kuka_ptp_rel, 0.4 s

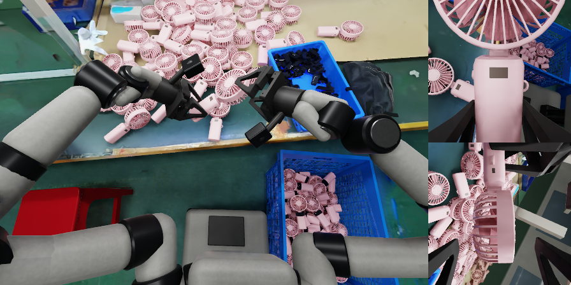R joints 39 121 105 -127 36 -9 -42, 410 -17 295, 57 68 -47, 8 52 85, 76. L joints -4 137 40 -126 113 28 -61, 405 97 229, 3 -72 -69, -93 -27 24, 43. Camera 124 47 678, 38 2 -93, 3 -100 -2

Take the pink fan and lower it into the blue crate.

R: PTP_REL {A1 0.57, A2 3.97, A3 -0.87, A4 0.66, A5 -0.98, A6 2.48, A7 2.52}
L: GRIP(0.0)
